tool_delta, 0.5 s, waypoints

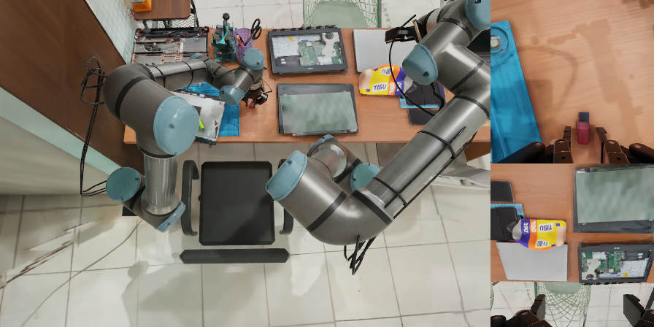R 462 693 586, 2 87 50, -100 3 -1, 87. L 26 1110 601, 0 100 0, 97 0 -24, 29. Camera 1136, 0 96 29, 100 0 0

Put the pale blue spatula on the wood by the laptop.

L500500473500500500501
